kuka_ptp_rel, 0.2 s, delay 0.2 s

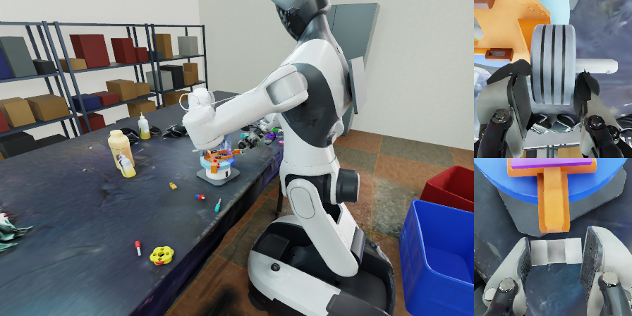R joints -99 -72 63 -126 -80 -19 55, 304 -4 117, 47 60 -65, 80 -60 1, 41. L joints 25 -41 -24 -107 -161 -17 75, 425 171 184, 20 -18 -96, 58 82 -3, 33. Camera -279 985 684, 46 -75 -47, -85 -53 0

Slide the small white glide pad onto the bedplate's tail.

R: GRIP(0.0)
L: PTP_REL {A1 0.01, A2 0.04, A3 0.02, A4 -0.22, A5 0.01, A6 0.03, A7 0.05}
L: GRIP(0.0)
